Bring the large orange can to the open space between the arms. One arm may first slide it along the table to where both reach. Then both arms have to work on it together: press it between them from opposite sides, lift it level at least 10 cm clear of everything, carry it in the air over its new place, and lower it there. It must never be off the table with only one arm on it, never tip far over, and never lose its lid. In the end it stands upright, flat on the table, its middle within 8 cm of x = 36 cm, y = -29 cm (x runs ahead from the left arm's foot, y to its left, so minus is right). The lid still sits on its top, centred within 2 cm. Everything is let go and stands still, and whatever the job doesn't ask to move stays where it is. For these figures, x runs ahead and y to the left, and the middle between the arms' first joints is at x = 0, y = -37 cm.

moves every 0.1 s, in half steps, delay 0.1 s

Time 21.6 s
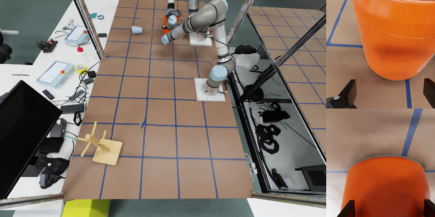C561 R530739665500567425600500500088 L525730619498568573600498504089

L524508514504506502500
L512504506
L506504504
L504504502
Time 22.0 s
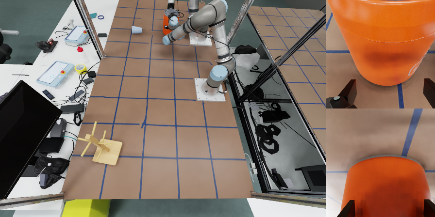C561 R530739665500567425600500500088 L529731621500567574600500500089

hold
hold
hold
hold
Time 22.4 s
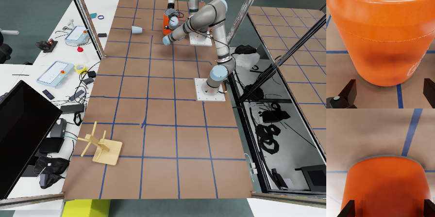C561 R530739665500567425600500500088 L529732621500567575600500500089

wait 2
R500494504 L498498508
R500488506 L498498516
R500482508 L498498522
R498478510 L498498526
R498480510 L498498522
R498480506 L498500520
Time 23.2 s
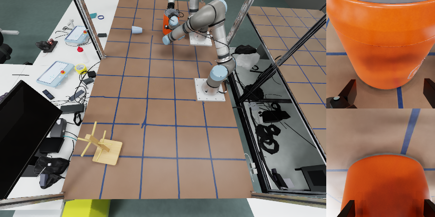C561 R530737666500566425600500500088 L529732624500567575600500500089

R498480504 L498500518
R498480502 L498500518
R498480502 L498498516
R498482502 L498498514
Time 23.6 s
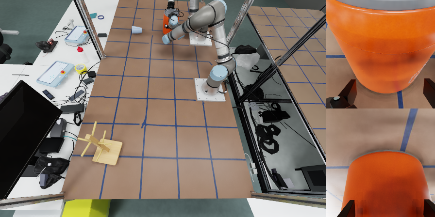C561 R530736666500566425600500500088 L529732626500567575600500500089

R498482502 L498498512
R498484502 L498498512
R500484500 L498500510
R500486500 L498500510
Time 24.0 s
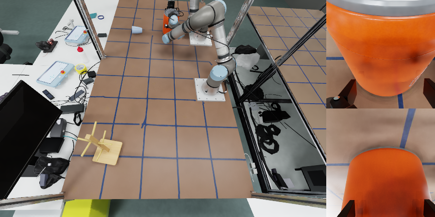C561 R530734666500566425600500500088 L529732627500567575600500500089

R500488500 L498500510
R498488502 L498500508
R498490502 L500498508
R498492502 L500498508
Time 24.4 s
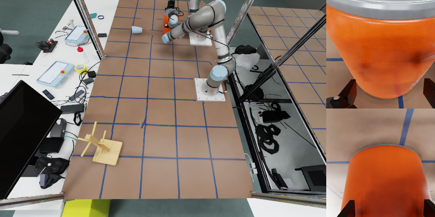C561 R530732666500566425600500500088 L529732628500567575600500500089

R498494500 L500498508
R498496498 L498498508
R498498498 L498500508
R498498496 L498500508
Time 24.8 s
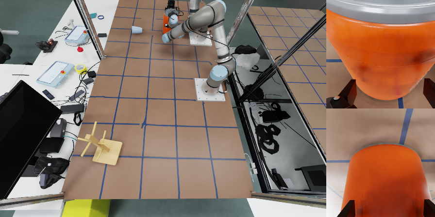C561 R530732666500567425600500500088 L529732629500567575600500500089

R498500496 L498500508
R500500494 L498500510
R500500494 L498498508
R500502496 L498498506
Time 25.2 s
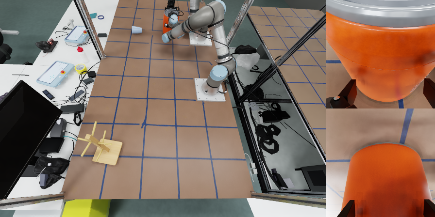C561 R529731666500567426600500500088 L529732630500567575600500500089

L500498504
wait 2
R500502496 L498500504
R500500496 L498500504
hold
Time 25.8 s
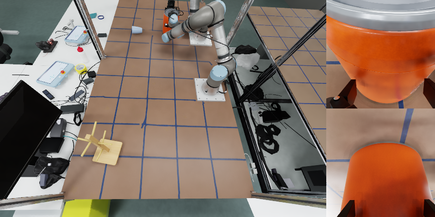C561 R529732665500567426600500499088 L529732631500567574600500500089

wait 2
R502498496
R502498496
R502498496
R502498496
R502498496
R502498496
R502500494 L500498502
R502496494 L500496502
R502494494 L500492502
R502486494 L500486502
R502480494 L500480502
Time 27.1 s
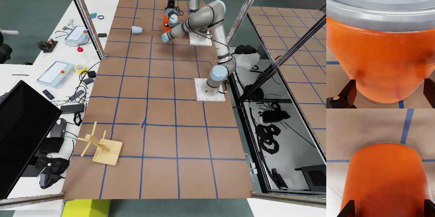C561 R529731665499567426600500499089 L529732631500567574600499500089

R502472494 L500470502
R502464496 L500460502
R502456494 L500448500
R502450492 L500442498
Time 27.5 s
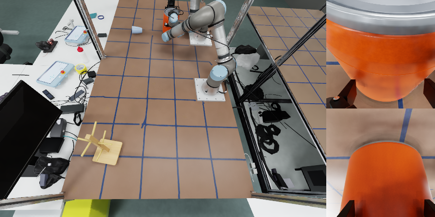C561 R529728665499567426600500499089 L529729631501567574600499500089

R502446488 L500438494
R500444484 L498438490
R500446478 L498438484
R500446472 L498440480
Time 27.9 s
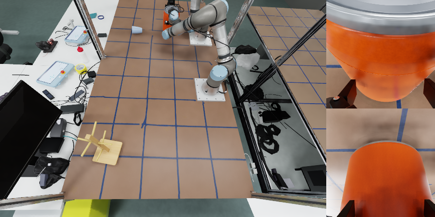C561 R529723665499567426600500499089 L529724630500567574600499500089

R502450466 L500442474
R501452462 L500444468
R501454458 L499448464
R501458454 L499452460
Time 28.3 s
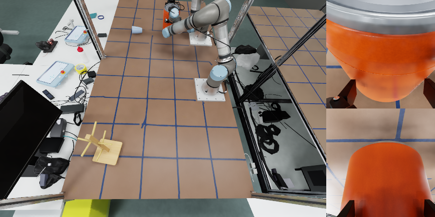C561 R529716661499567426600500499089 L529717627500567574600499500089

R501460452 L499456458
R501464450 L497458456
R501464448 L497460454
R501464448 L497460454
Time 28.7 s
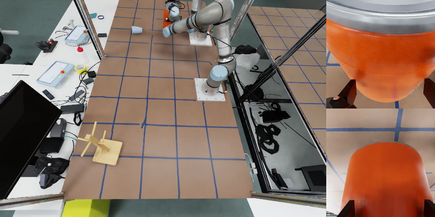C561 R529712656499567426600500499089 L529713621500567574600499500089

R501464448 L499460454
R501466448 L499460454
R501466448 L499460454
R501466448 L499460454
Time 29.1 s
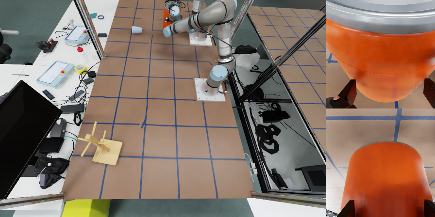C561 R529709651499567426600500499089 L529709617500567574600499500089

R501466448 L499460454
R501466446 L499460454
R501466450 L499462456
R501468452 L499464458
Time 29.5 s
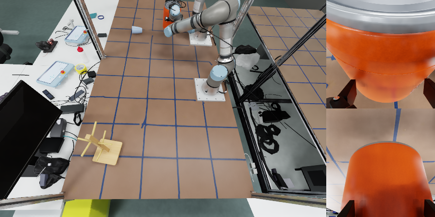C561 R528704645499567426600500499089 L528705610500567574600499500089

R501474458 L499470464
R501478464 L500474470
R502484474 L500480480
R502488482 L500484488
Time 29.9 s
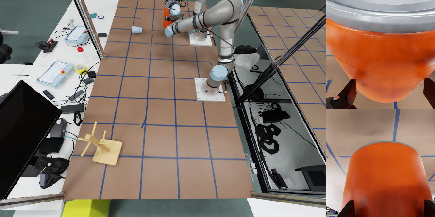C561 R528701641499567426600500499089 L528702606500567574600499500089

R502492488 L500488494
R502496490 L500492498
R504496492 L500492498
R504498494 L500494500
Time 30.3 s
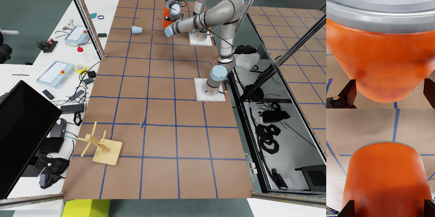C561 R528701640499567426600500499089 L528701605500567574600499500089

R504498494 L500494500
R504498494 L500494500
R504498494 L500494500
R502498482 L500494488
R502498470 L500494476
R501498460 L499494464
R501498452 L499494458
R501498448 L499494454
R501498448 L499494452
